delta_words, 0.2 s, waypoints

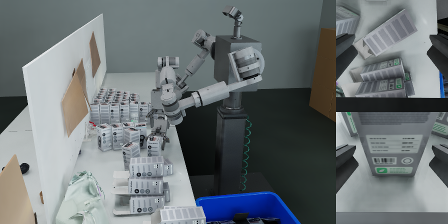R -72 869 1741, -13 54 -83, -99 0 15, 73. L -41 667 1590, 0 100 0, 99 0 -15, 73. Camera 935, 0 34 94, 100 0 0

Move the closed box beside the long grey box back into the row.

R right 1 up 1 away 3 tipaway 0 open 1 L left 1 up 1 near 2 open 1
